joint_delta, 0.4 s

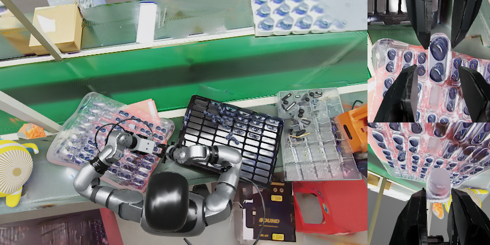R joints -72 -32 52 -28 -100 -63 18, 223 85 172, 24 69 -68, -97 19 -16, 24. L joints -48 80 -27 -29 -23 31 -75, 232 119 186, 2 -50 -86, -97 21 -15, 41. Camera 42 -28 1139, 30 1 -95, 3 -100 0

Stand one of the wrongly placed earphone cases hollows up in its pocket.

R482486527500515530510486 L502477468496524514519468
